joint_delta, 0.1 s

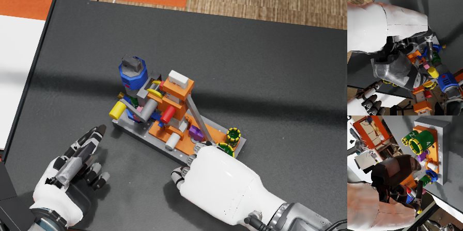R joints -44 -74 71 -23 -66 3 -15, 283 -43 129, 52 22 -83, 9 95 31, 26, tips 10 84 183, 0 125 182, -11 82 116, -28 85 117, -46 87 119. L joints 3 31 -17 -45 -88 4 73, 313 111 176, 92 -39 0, -19 -45 87, 32, tips 6 -79 184, -4 -128 181, -16 -84 118, -33 -83 117, -51 -87 118. Camera 93 -33 765, 40 6 -91, 14 -99 0

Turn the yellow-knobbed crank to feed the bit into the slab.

R454482495509547431530508t500501500i500500500 L500500500500500500500506t500499500i500501500m500500500
